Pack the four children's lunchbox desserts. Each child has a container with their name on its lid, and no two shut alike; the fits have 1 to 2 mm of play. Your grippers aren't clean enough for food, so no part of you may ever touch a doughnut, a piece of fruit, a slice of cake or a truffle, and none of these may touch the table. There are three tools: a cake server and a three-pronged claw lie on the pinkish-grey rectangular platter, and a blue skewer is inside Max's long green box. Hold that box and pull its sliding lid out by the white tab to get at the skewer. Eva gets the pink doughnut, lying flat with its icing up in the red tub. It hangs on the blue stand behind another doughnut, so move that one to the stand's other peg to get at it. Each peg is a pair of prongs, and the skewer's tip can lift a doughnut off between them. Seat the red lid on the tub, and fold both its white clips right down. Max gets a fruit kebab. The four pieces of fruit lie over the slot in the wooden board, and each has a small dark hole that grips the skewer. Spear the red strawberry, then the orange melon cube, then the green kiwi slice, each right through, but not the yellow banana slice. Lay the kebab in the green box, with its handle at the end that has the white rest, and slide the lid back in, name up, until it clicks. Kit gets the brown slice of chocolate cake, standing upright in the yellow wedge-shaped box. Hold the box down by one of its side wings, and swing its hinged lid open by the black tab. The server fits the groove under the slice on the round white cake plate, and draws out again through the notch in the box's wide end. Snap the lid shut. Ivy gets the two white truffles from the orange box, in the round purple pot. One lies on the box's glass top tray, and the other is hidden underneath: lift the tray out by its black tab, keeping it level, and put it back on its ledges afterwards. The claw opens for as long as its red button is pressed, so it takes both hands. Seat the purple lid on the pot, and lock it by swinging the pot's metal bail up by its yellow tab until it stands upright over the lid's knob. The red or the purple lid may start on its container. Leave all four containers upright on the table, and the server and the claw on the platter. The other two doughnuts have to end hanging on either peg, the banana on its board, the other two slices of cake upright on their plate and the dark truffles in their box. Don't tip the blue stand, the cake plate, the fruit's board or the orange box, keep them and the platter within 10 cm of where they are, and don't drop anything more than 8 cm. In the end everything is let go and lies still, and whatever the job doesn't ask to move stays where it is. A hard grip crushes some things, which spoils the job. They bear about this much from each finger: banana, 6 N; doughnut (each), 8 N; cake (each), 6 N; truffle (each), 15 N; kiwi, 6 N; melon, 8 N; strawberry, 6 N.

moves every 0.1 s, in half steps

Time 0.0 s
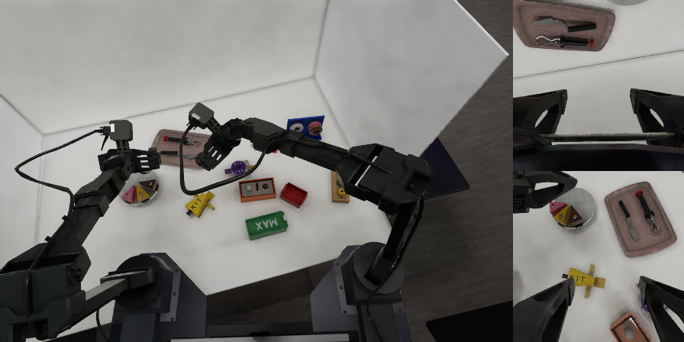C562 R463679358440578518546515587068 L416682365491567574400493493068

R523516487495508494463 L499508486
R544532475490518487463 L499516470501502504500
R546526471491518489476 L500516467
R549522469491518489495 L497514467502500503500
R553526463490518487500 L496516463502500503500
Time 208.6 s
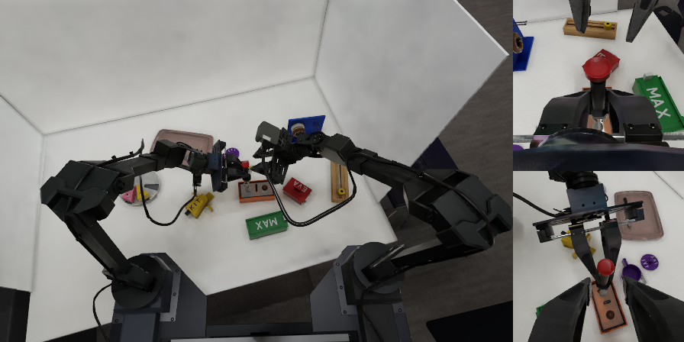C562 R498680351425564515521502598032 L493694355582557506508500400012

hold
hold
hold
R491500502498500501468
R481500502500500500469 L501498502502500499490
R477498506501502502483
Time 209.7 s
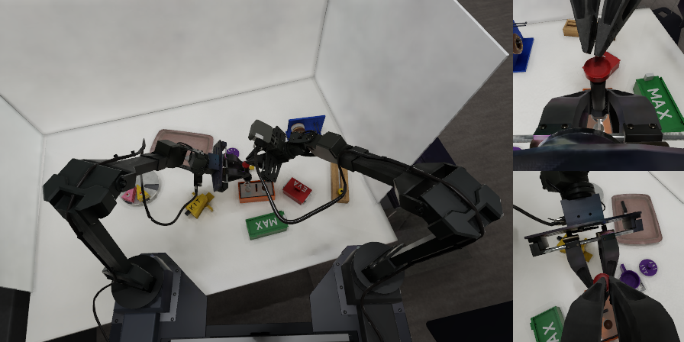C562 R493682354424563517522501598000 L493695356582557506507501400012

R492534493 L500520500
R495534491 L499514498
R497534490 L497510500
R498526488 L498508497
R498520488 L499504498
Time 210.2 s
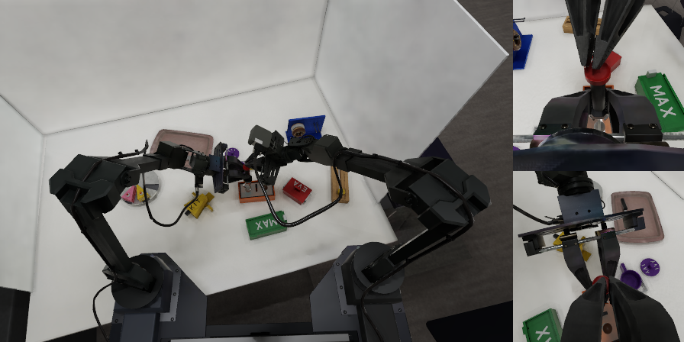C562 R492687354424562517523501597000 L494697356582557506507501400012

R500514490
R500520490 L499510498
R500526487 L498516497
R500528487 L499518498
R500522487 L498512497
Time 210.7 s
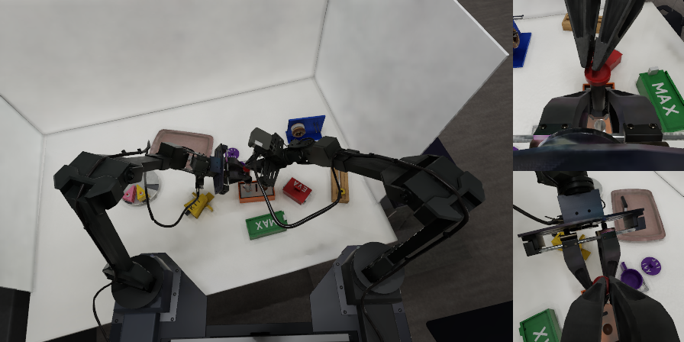C562 R492689354424562517523501597000 L494700356582557506507501400012

R500522487 L498512497
R500524487 L498514497
R500526487 L498518497
R500524487 L496516495
R500518487 L498510494
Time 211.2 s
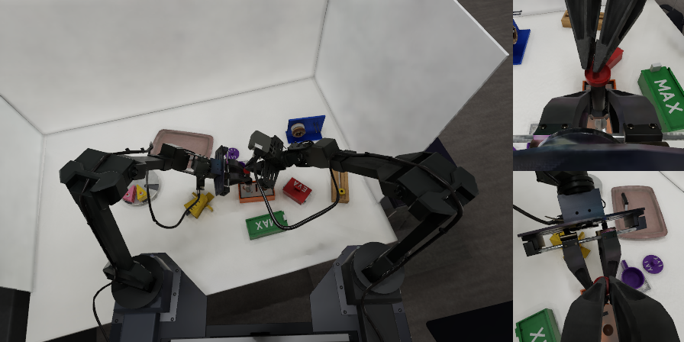C562 R492692355424562517523501597000 L494703356582557506507501400012

R500512487 L498506494
R502510486 L498504494
R502510486 L499502496
R500508487 L496502495
R500506490 L496502495
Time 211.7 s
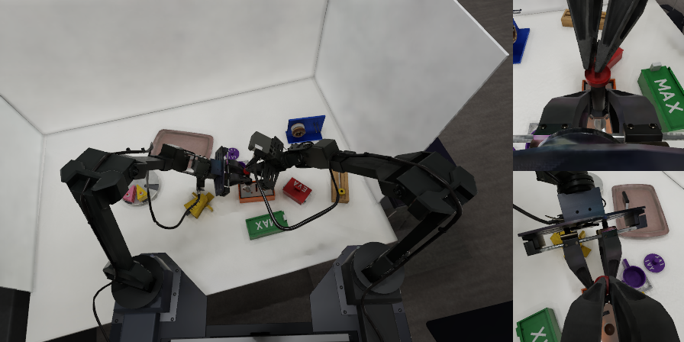C562 R492693354424563517523501597000 L494703356582556506507501400012

R500506490 L499500496
R498504491
R499502496
R499502496
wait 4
R499492498 L497500500499500498490
R499484498499498498500 L496500501498500497490
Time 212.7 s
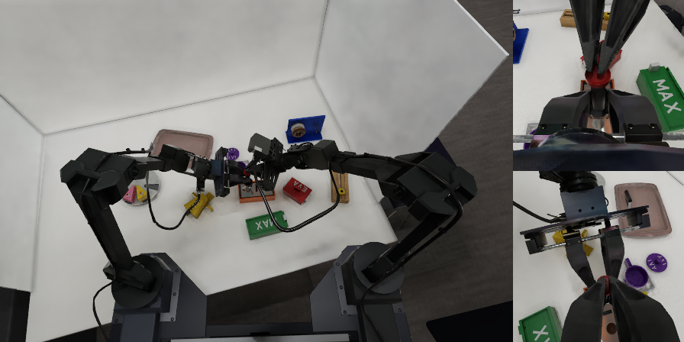C562 R492693353424563516522502598000 L494703355583556506507500400012

R497476500
R499470506 L494502505
R499456511 L494488505
R496442514 L495472507
R497436515504502505500 L496458508
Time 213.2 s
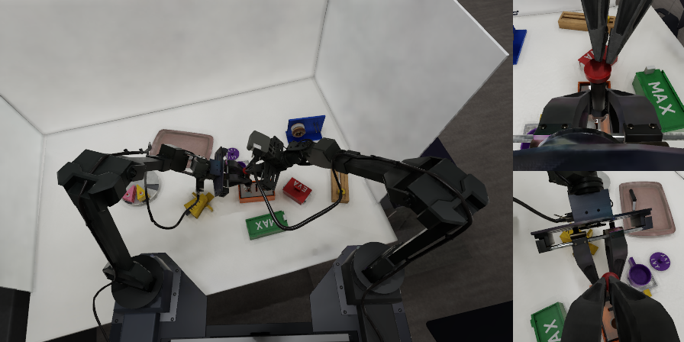C562 R493689351426565513520504598000 L494701355583556505507498400012

R497434515505502503500 L498452507
R497432515505502503500 L496450508
R496432518505504503500 L497450510
R486452544505502506500 L489470537
R479474573504502505500 L479488567
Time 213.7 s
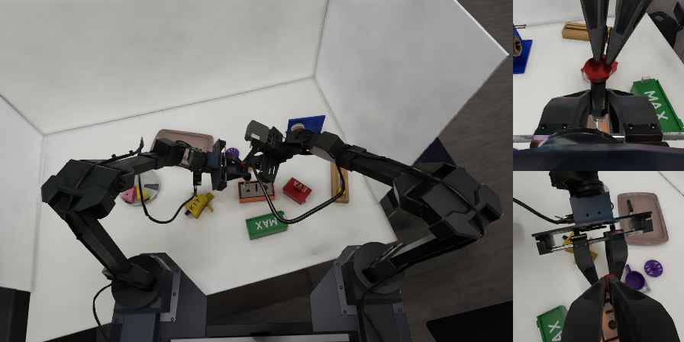C562 R491680353425565513519503598000 L493692357583555505506499400012

R484486566502504503500 L480500559
R487488577504506505500 L481506563
R483492588504506505500 L480508572
R490492574502508503500 L485508558
R492490573502508503500 L483506559
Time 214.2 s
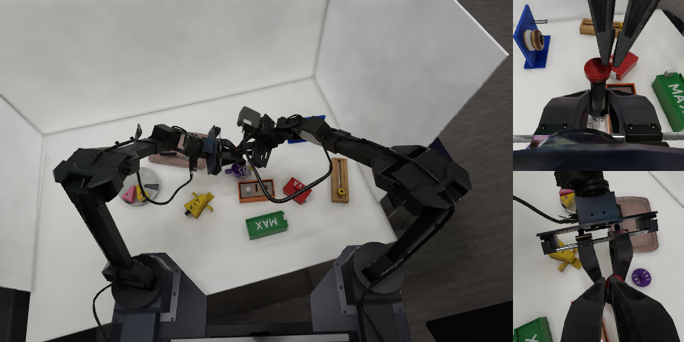C562 R487682364425565512519503598000 L488694369583555505507499400012

R490488574502506503500 L483504559
R490490574502506503500 L482504561
R498486558504506505500 L487502541
R503494539502506506500 L493510523
R506502531502508506500 L498516514
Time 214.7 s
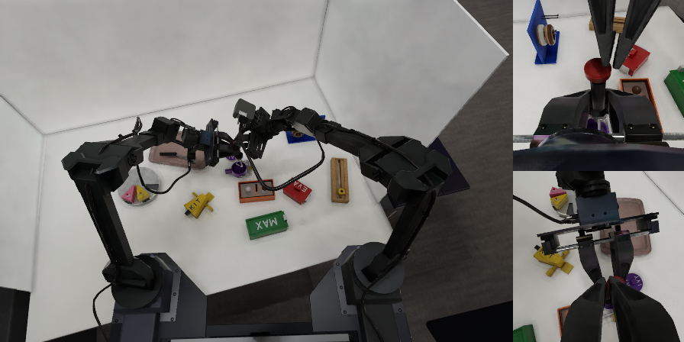C562 R484684371425565512518503598000 L486696376583556505507498400012

R507504528504508505500 L499518511
R510498525502508503500 L499510511
R510500523502506503500 L499510511
R510500523502506503500 L500508513
R512506521500508503500 L500512510
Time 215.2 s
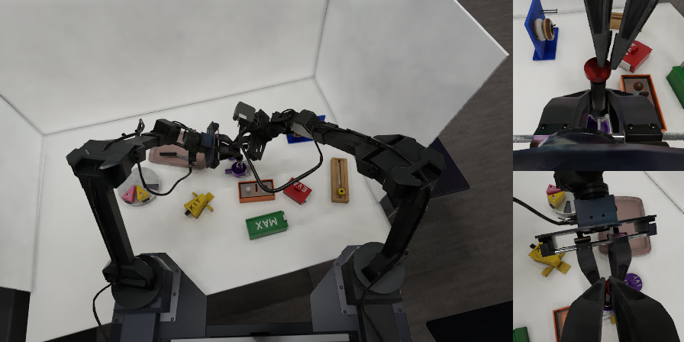C562 R484688372425565513519502598000 L486700377583555504507498400012

R511504520500508503500 L500512510
R509502521502506503500 L499512511
R511502520502506503500 L499508511
R511494520502506503500 L499502508
R511492520500506503500 L499500508
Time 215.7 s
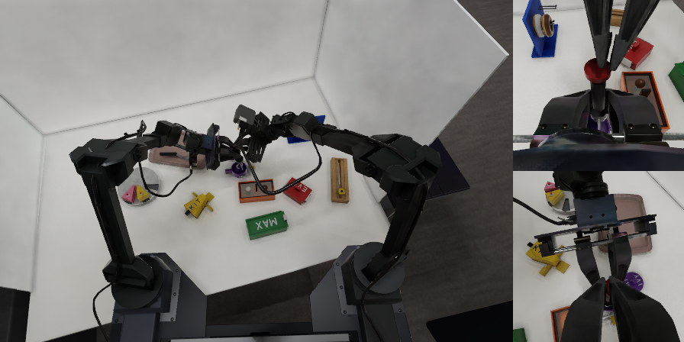C562 R484690372425565513519502598000 L486702377583556504507498400012

R511488520500506503500 L500498510
R512488521501506502500 L499498508
R511488520502506503500 L500496510
R511488520502506503500 L499496508
R508488517501506502500 L501496507
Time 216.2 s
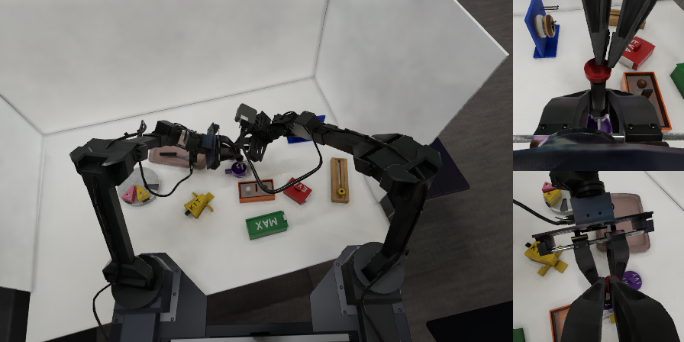C562 R485690373425565514520503598000 L486702377583555505507499400012

R504488512
R500488510
R501488507
R500492503
R500492503
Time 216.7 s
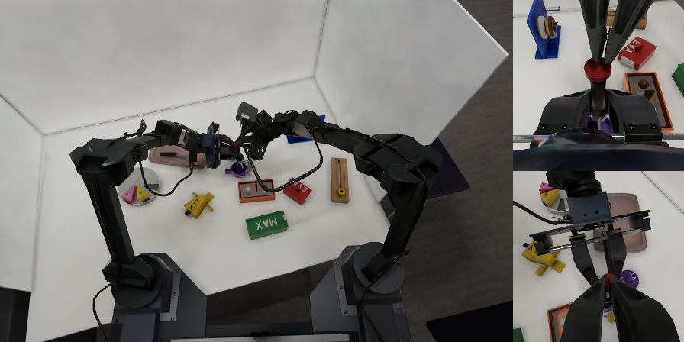C562 R485690374425565515521502598000 L486702378583555506507499400012

R498496501
R498494501
hold
hold
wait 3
R500468500 L500474500
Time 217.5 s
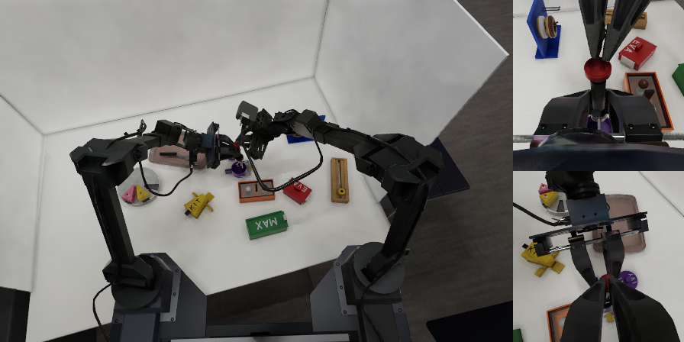C562 R485688375425565515522502598000 L486702378583555505507499400012

R498434501 L500446500500498503490
R509444473 L509448473
R518472442 L521464445
R515498448 L521488445
R511508437 L527494438
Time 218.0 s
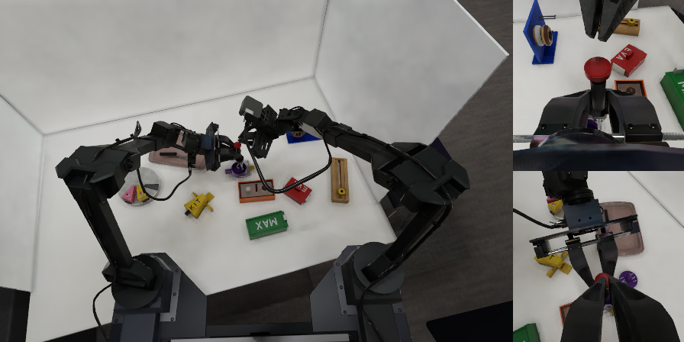C562 R488679369425564517523501597000 L487695372582556507509499400012

R515512422 L527494428
R511508437 L522496441
R512508434 L524496437
R519514424 L527498428
R513512439 L522498441
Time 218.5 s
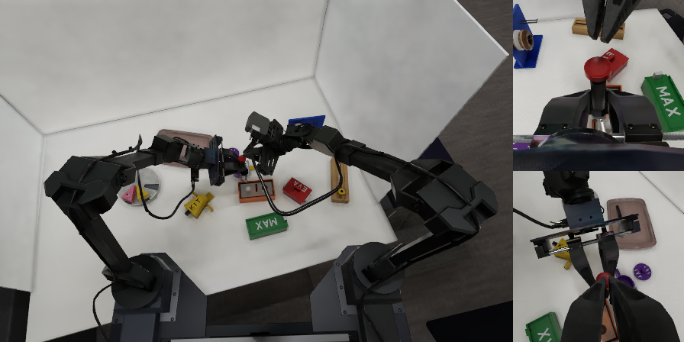C562 R492678356425563517523501597000 L491694359582556507509500400012

R504534463 L517512464
R501556482 L508526484
R500554487 L506524488
R500554487493498498500 L503522490
R500552487493498498500 L504518489
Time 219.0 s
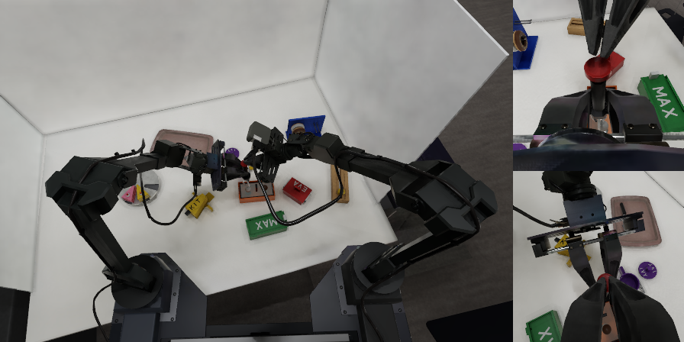C562 R492683354424562517522500598000 L492696357583556508509501400012

R500544487495498497500 L503516488
R501536489495500497500 L503514488
R503530490 L504514486
R501538489495498497500 L504522489
R502544486495496497500 L503526490
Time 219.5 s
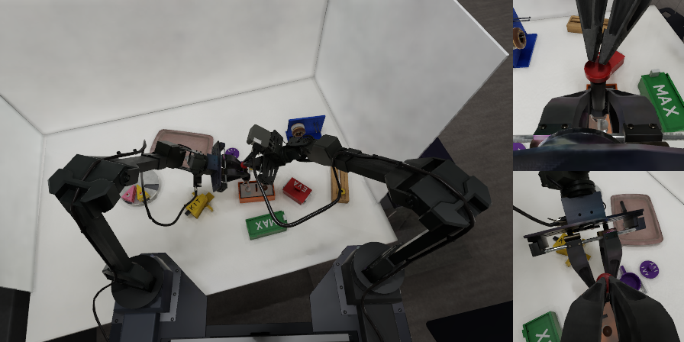C562 R491686354423562518523500597000 L492698357582556508509501400012

R503546488495498497500 L504528489
R503544488495498497500 L504528489
R506544488493498495500 L503526488
R507548487492498493500 L503532485
R508550484492498493500 L502534486
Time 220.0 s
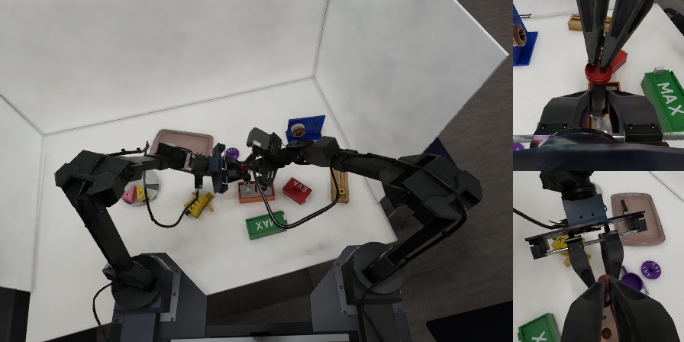C562 R491689354423561517522500597000 L492701358583556509509501400012

R509544485495498494500 L502528483494502499490
R506532488495498494500 L503516488
R504526489495498497500 L503508485
R504524489495498497500 L504506486
R504526489495498497500 L503506488
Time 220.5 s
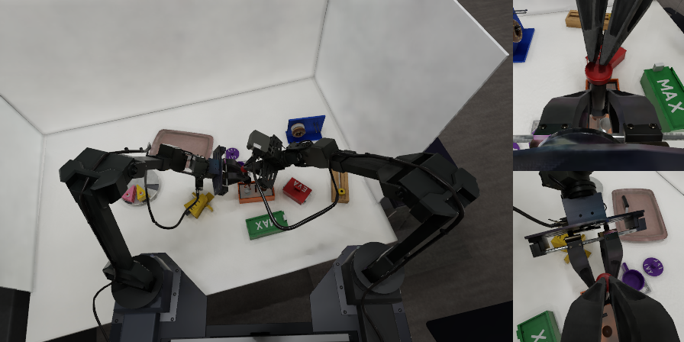C562 R491691354423562517522501597000 L492703357583555508509501400012

R504524489495500497500 L504508486
R505522491 L503506490
R504516492 L501504492
R504514492 L502504493
R504514492 L502504493
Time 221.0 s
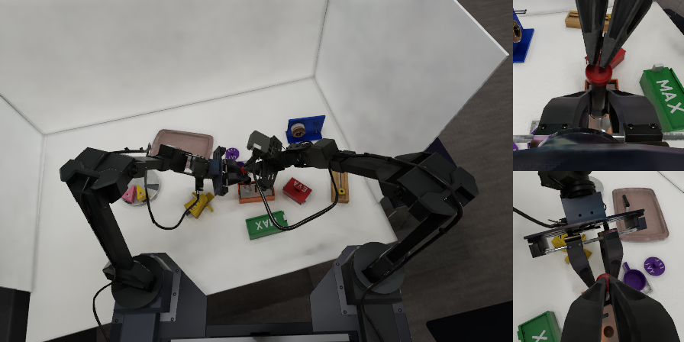C562 R491692354423562517523501597000 L493703357583555508509501400012

R504512492 L502504493
R505512493 L501504494
R501510494 L499504496
R502510496 L498504497
R502508496 L499504496
R501510494 L498504497
R503510495
R503510495 L498504497
R503508498 L500502497
R502508496 L500504497
R503510495 L499504498
R502508496 L499504498
R503508498 L499504498
R502508496 L499504498
R502508496
R502508496
R502486496 L500480497
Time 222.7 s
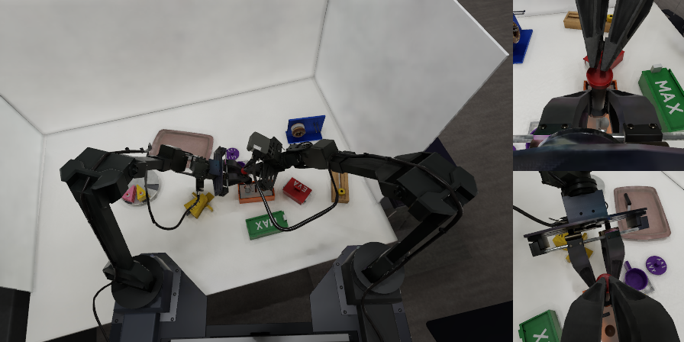C562 R491693353424563516522502598000 L493703356583555507508500400012

R503460498 L499458498
R500454500 L497456502
R497452505 L497460512507498499490
R493454508507500502500 L501466514508498497490
R492460506505500503500 L501470517508498497490
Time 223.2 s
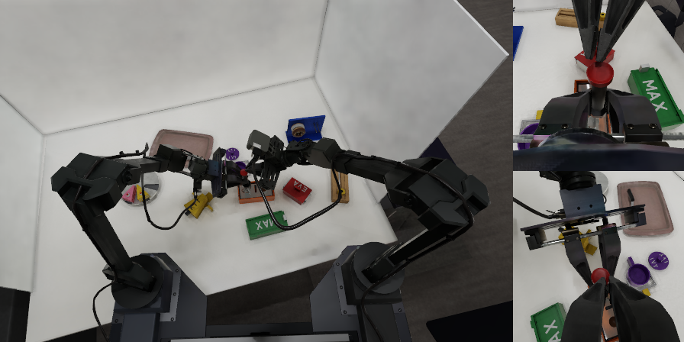C562 R493689351426566514522503597000 L492700353582558503507497400012

R489458506507500505500 L502468519508496497490
R487460503504498505500 L501472517506496495490
R485456504505500506500 L500472516506496495490
R487462503504498505500 L500476516506496495490
R487464503505500506500 L499476518506496495490
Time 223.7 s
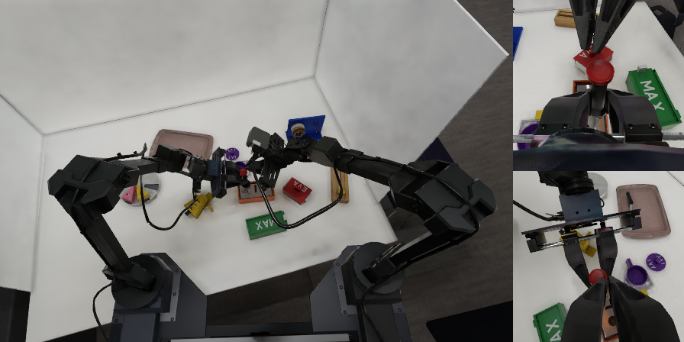C562 R493686351426566515522503598000 L492699352582558503506496400012

R488470504505500506500 L501476520506496495490
R488472504504500505500 L500476523509496495490
R487476503504498505500 L500476523508496497490
R488474504505500506500 L500478523508496497490
R490480503 L501482520508496497490
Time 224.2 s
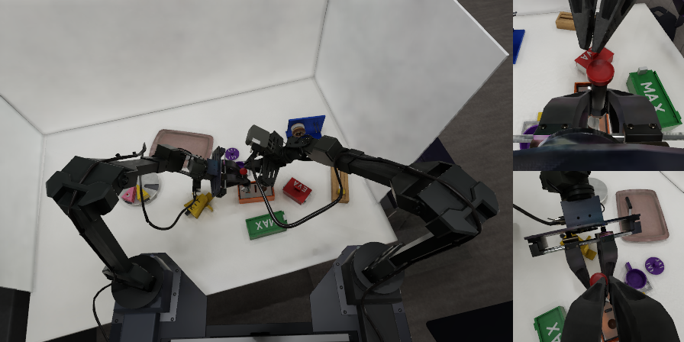C562 R492683351425564515522503597000 L492698353582557504507497400012

R494486502 L500486516505496496490
R497492502 L500490513
L501496507
L501496504
hold
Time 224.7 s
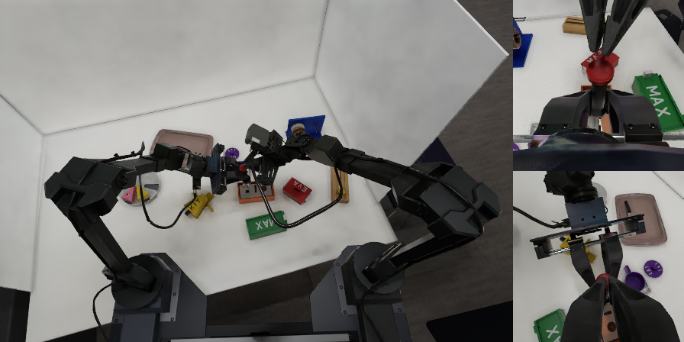C562 R491682351424564516522502598000 L492696355583556507509499400012

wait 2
R500496510 L502498509497500505490
R502494519 L503494520494500512490
R495496539 L497494538496502511490
R491502556 L489494550498502507490
R486504572 L480502562
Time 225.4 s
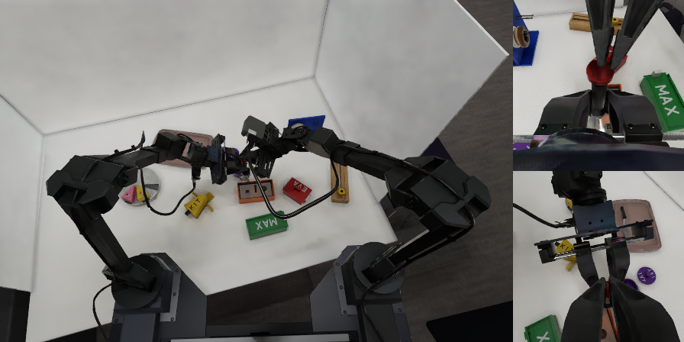C562 R488680358424563516521501598000 L491694362580560505508498400012

R484504579 L473506570
R492504560 L480506552
R494508553 L485506548
R494510551 L487510541
R495510545 L489510537
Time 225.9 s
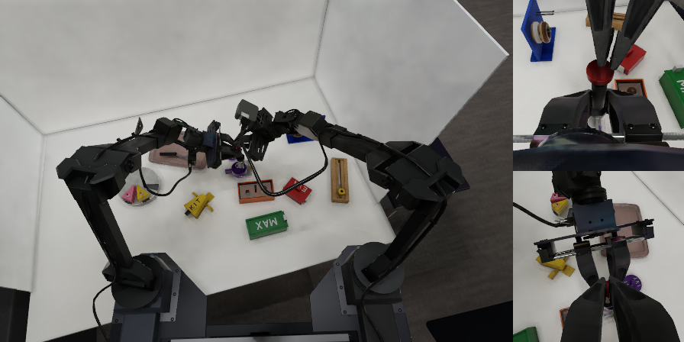C562 R484681370424563515521501598000 L487694374580560505508498400012

R499516537 L489514532
R501518530 L492520522
R505516522 L496516514
R505514516 L497518505
R509516511 L500516503
